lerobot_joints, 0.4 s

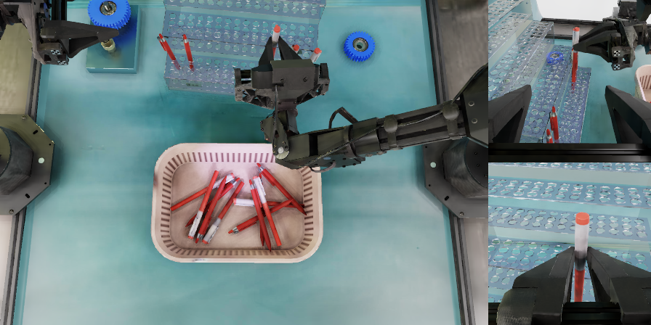R joints 3 21 19 -84 82 130, 181 -59 177, 98 8 -17, 8 -100 0, 9. L joints 67 -29 56 83 -62 -63, 180 194 269, 9 -99 -13, -100 -10 1, 62. Camera -161 6 793, 21 -2 -98, 0 -100 2
{"right_j1.pos": 3.2, "right_j2.pos": 21.2, "right_j3.pos": 19.0, "right_j4.pos": -83.6, "right_j5.pos": 82.3, "right_j6.pos": 129.6, "right_grip.pos": 13, "left_j1.pos": 67.1, "left_j2.pos": -28.7, "left_j3.pos": 56.4, "left_j4.pos": 83.1, "left_j5.pos": -61.7, "left_j6.pos": -62.7, "left_grip.pos": 97}

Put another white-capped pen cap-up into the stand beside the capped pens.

{"right_j1.pos": 2.2, "right_j2.pos": 21.8, "right_j3.pos": 19.4, "right_j4.pos": -84.0, "right_j5.pos": 81.2, "right_j6.pos": 130.1, "right_grip.pos": 0, "left_j1.pos": 67.1, "left_j2.pos": -28.7, "left_j3.pos": 56.4, "left_j4.pos": 83.1, "left_j5.pos": -61.7, "left_j6.pos": -62.7, "left_grip.pos": 100}
